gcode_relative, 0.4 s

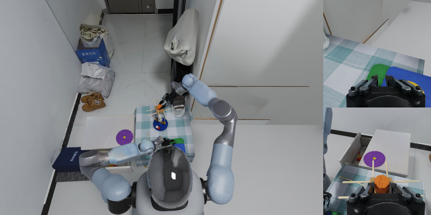R 595 17 275, -18 69 -70, 97 25 0, 32. L 402 -90 53, 32 -70 -63, -91 -41 -1, 18. Camera -81 20 1327, 54 -1 -84, -5 -100 -2

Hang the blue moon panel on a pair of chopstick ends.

T1 G91 G1 X0.0 Y0.0 Z0.0 A0.0 B0.0 C0.0 S0.0
T2 G91 G1 X-18.5 Y10.8 Z7.7 A2.2 B-15.0 C-4.1 S18.0
